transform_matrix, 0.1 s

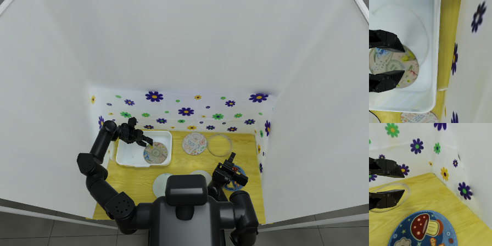R 358 -298 129, 68 -42 -60, -51 32 -80, 30. L 490 240 58, 0 -38 -92, -1 -92 38, 45. Camera -85 -5 1349, 49 0 -87, -3 -100 -1
right matrix: -0.526 -0.511 0.680 0.358 -0.850 0.317 -0.420 -0.298 -0.001 -0.799 -0.602 0.129; gripper: 0.030
left matrix: 1.000 -0.013 -0.005 0.490 -0.014 -0.925 -0.380 0.240 0.001 0.380 -0.925 0.058; gripper: 0.045

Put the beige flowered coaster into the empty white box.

right matrix: -0.526 -0.511 0.679 0.358 -0.850 0.318 -0.420 -0.298 -0.001 -0.798 -0.602 0.130
left matrix: 1.000 -0.014 -0.002 0.488 -0.013 -0.904 -0.428 0.225 0.004 0.428 -0.904 0.103; gripper: 0.046
